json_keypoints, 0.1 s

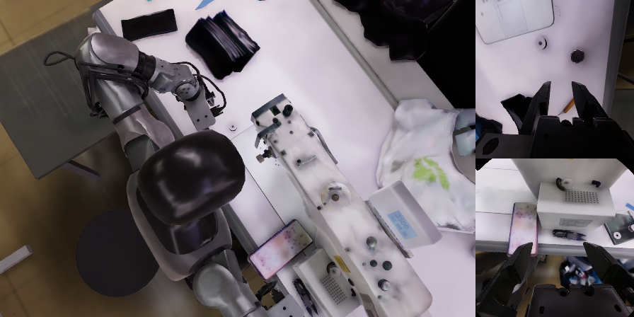R 76 -264 93, 67 6 -74, 8 -100 0, 81. L 155 232 57, 16 -16 -97, -97 14 -18, 33. Camera 55 -92 1051, 10 16 -98, 85 -53 0
{"right": {"points": [-4.0, -271.2, 182.5, 71.6, -214.1, 93.3, 80.1, -314.7, 93.2]}, "left": {"points": [135.9, 250.8, 173.7, 129.0, 235.9, 51.9, 180.9, 228.2, 61.6]}}

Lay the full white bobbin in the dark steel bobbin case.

{"right": {"points": [-4.1, -271.1, 182.6, 71.4, -213.5, 93.3, 80.1, -314.9, 93.2]}, "left": {"points": [146.1, 250.1, 167.6, 136.7, 220.4, 48.6, 189.8, 217.2, 57.5]}}
